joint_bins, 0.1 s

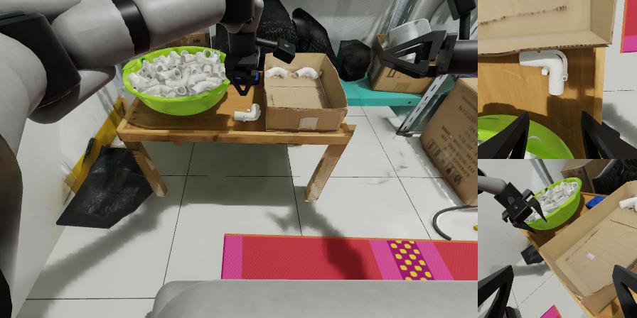R joints -14 41 31 -117 52 72 -62, 543 -241 201, 46 86 -21, 74 -50 -44, 89. L joints -75 26 -56 -88 -12 41 -84, 595 48 113, 15 -6 -99, -98 14 -16, 46. Torso joints 0. Base. Camera 66 59 399, 70 0 -72, 0 -100 0

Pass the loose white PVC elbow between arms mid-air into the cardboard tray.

128 128 128 128 128 128 128 252 128 118 122 141 120 126 124 129 128 128 128 128
